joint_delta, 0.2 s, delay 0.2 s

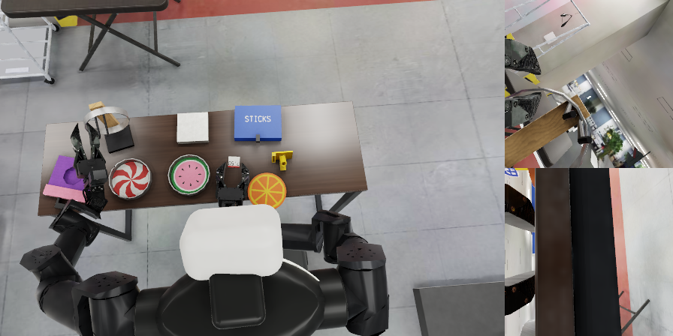R joints -28 -12 88 -77 135 21 79, 443 4 31, 93 -14 -35, 15 99 0, 55. L joints -27 50 -65 -51 30 -45 42, 577 468 171, 98 13 18, 21 -83 -52, 26. Camera 38 -32 1269, 30 -2 -95, -11 -99 -1

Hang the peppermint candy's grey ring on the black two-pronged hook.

R496478508432508475540501 L530556490400495530546501
